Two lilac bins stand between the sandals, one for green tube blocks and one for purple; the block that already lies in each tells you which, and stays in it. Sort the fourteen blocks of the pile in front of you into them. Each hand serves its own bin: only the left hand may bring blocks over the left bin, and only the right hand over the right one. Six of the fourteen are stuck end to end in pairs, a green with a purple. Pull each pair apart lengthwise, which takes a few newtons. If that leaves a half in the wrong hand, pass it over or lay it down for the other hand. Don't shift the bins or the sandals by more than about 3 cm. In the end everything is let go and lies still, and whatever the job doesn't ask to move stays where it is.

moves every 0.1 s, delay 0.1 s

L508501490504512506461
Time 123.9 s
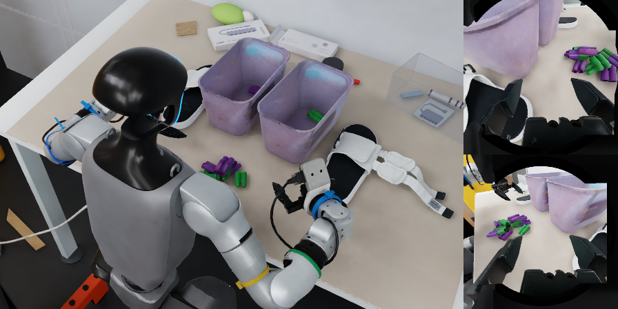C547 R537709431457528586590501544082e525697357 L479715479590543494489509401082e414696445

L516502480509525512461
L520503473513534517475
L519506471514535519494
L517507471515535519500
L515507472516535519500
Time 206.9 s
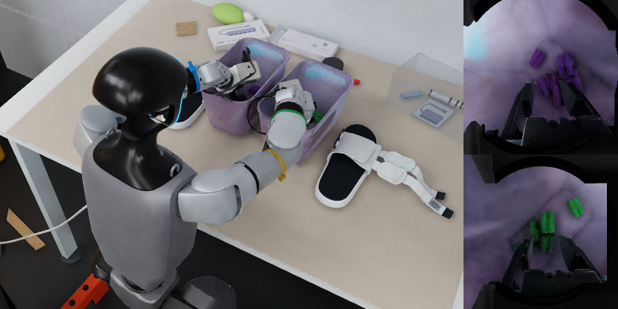C547 R545715480507585552597481518043e530668415 L514716513545575548524542412041e462674461

R492439500512485493500 L508455476485509485500
R474440490515480500500 L504448464483515480500
R458443484516476504500 L495446458482519478500
R437458477515473506500 L487451448484525478500
R431470472514474506500 L479456445487527480500
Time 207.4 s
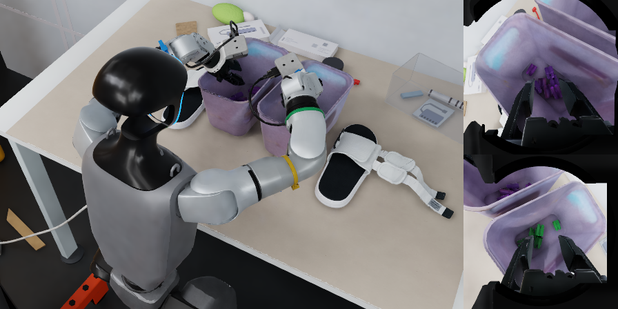C547 R538690475494573568588472537043e539662403 L511696502570568521513517402041e446670466

R422489472512476506500 L477465440492530483500
R423499472510480506500 L475469441496531484500
R430516470505487507500e502533494 L470479447499528488500
R440527469502493508500e499539497 L470487450501526490500
R452539469497500510500 L471499456501522494500
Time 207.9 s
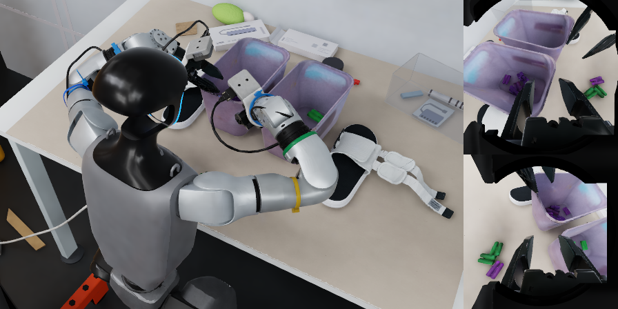C547 R508696462470565570579476556043e541670394 L496689480581558486476510403041e424671463

R463544469494506510500 L472509461499520497500
R469549468491511510500 L475518470497515500500
R472548468489513510500 L476527477495510502500
R477542471489513509500 L479529483493505502500
R482536475489513507500 L482528488494502502500
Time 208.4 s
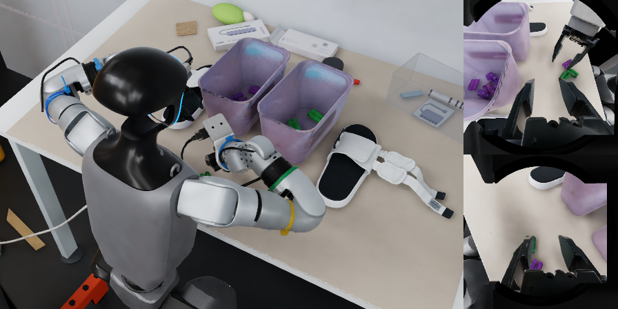C547 R494717448472571565589494545043e538687391 L484700466573558465456501410041e413673458

R489520484494508504500 L490515495497500500500e493510493
R492508492497503503500 L496504500e497507496
R496501497 L500497503
R496501497 L499497503
R496500498 L499498503
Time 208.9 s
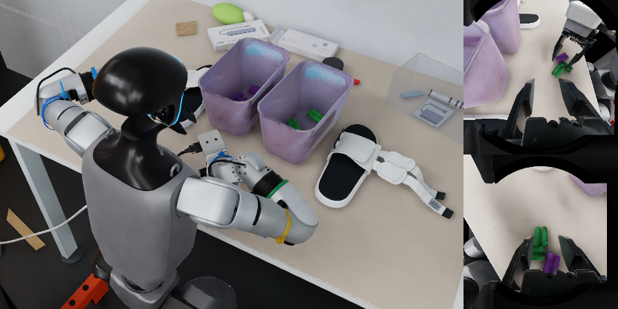C547 R492722445475574563592498539043e536692389 L482705464572558463455499411041e411676456

R496500498 L499498503
R497500498 L499499502
R498500499
hold
hold
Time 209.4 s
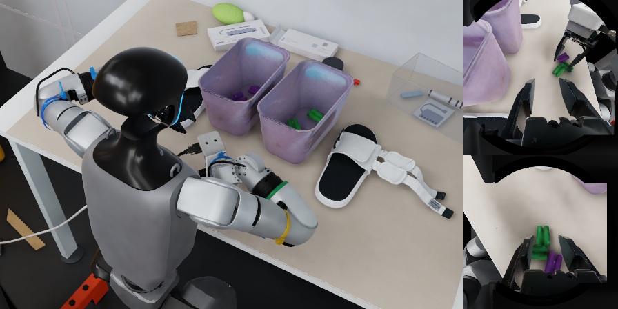C547 R492722444474574563592500539043e535693389 L482704464573558464456499410041e411676455

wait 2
R498508503
R497515505500499500500
R499520507
R500519507
R500516506
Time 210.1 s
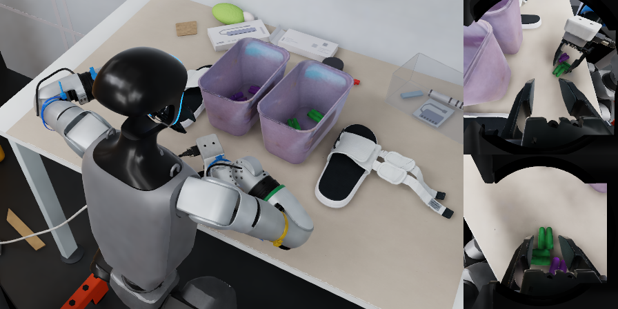C547 R490727446472573562592501540043e534695389 L482704464573558464456499410041e411676455

R500514505
R501509503
R501505502
R501503500
R501503500
